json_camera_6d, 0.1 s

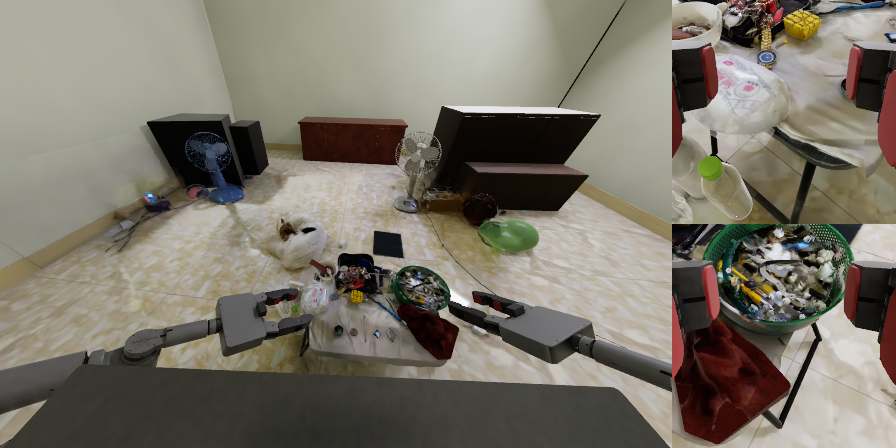R 500 302 726, -26 6 96, 94 -20 27, 106. L -143 333 761, 72 11 68, 52 57 -64, 106. Base. Camera 882, 1 -79 -62
{"right": {"position": [0.500, 0.302, 0.726], "rotation": [-0.204, -0.979, 0.004, 0.944, -0.196, 0.266], "gripper": 0.106}, "left": {"position": [-0.143, 0.333, 0.761], "rotation": [0.454, -0.817, -0.354, 0.520, 0.566, -0.639], "gripper": 0.106}, "base": [0.000, 0.000, 0.000]}

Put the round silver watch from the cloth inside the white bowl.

{"done": true}
